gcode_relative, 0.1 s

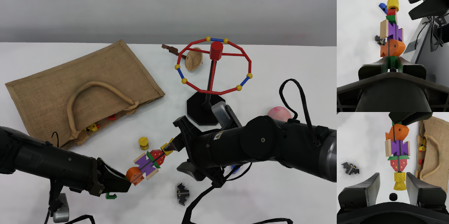R 231 1 181, 22 58 -78, 62 54 57, 41. L 185 114 144, -5 -79 -61, -64 -45 63, 17. Camera 4 1 698, 54 4 -84, 3 -100 -2

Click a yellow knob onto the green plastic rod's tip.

T1 G91 G1 X0.0 Y-10.6 Z1.2 A-0.9 B-0.3 C0.3 S43.0
T2 G91 G1 X0.0 Y0.0 Z0.0 A0.0 B0.0 C0.0 S0.6
